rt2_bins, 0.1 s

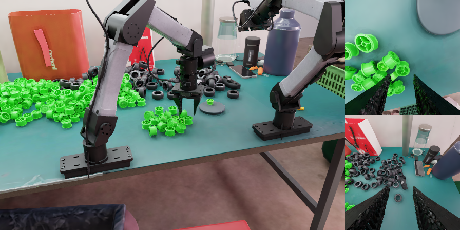R 306 -307 287, 81 0 -58, 0 -100 -1, 49. L 154 -22 51, 0 0 -100, -53 -85 0, 49. Camera -727 307 547, 84 -26 -48, -30 -96 0

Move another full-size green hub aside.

0 128 128 128 128 128 128 120 128 128 128 128 128 128 121
